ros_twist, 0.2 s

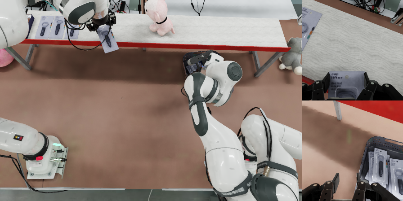R 364 -258 204, 48 23 -85, 46 -89 2, 40. L 544 204 340, 31 9 -95, 37 -93 3, 68. Camera -165 -25 1075, 40 -2 -92, 0 -100 2

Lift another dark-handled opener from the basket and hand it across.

right_twist: {linear: {x: 0.027, y: -0.085, z: -0.052}, angular: {x: -0.04, y: 0.03, z: -0.11}}
right_gripper: {position: 0.040}
left_twist: {linear: {x: 0.050, y: 0.044, z: 0.001}, angular: {x: 0.02, y: 0.00, z: -0.15}}
left_gripper: {position: 0.028}
